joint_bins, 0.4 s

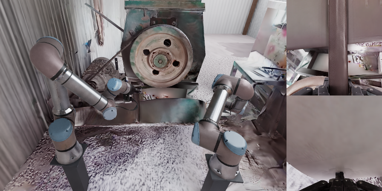R joints 63 -19 72 -85 -43 0, 625 -401 325, -19 91 -37, 85 34 40, 0. L joints 21 -86 139 -188 -59 -46, 434 82 707, 71 -38 -59, 28 92 -27, 33. Camera -596 -49 1368, 83 8 -55, 9 -100 1

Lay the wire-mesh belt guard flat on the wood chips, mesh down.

127 127 131 125 128 124 0 120 130 133 121 136 125 0
